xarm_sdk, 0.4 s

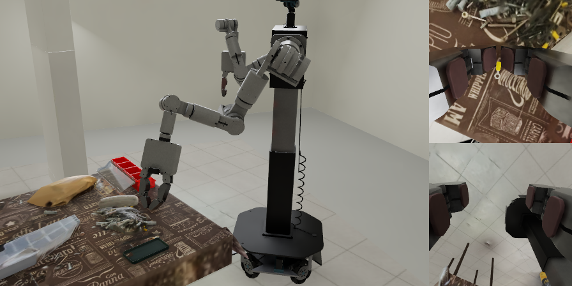R 353 -442 203, 0 2 -100, -100 3 0, 101. L 505 782 11, 12 41 -91, 96 -29 0, 16. Base. Head 53 44. Camera -56 2255 864, 18 -92 -34, -98 -19 0
right.set_servo_cartesian([353.3, -441.6, 202.7, 179.9, 1.0, -91.5])
right.set_gripper_position(850)
left.set_servo_cartesian([505.5, 782.1, 11.3, -179.9, -25.1, 73.0])
left.set_gripper_position(133)
base.move(0.0, 0.0, 0.0)
head.move(53.3, 43.9)

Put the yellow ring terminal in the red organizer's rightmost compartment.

right.set_servo_cartesian([353.2, -441.7, 202.7, 179.9, 0.9, -91.6])
left.set_servo_cartesian([511.9, 780.6, 34.5, -179.8, -25.1, 72.9])
left.set_gripper_position(132)
